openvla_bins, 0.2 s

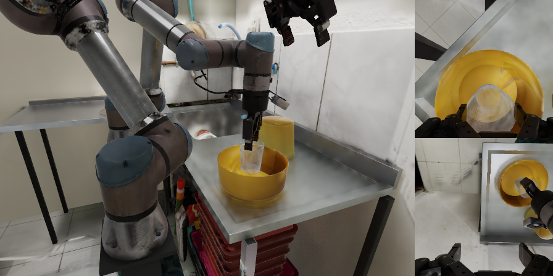R 200 -191 475, 47 73 49, -37 -34 86, 88. L 140 19 735, 0 93 38, 41 -35 84, 75. Camera 442, 0 -92 -38

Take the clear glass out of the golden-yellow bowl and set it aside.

128 128 128 128 128 128 255 128 120 125 128 128 128 101
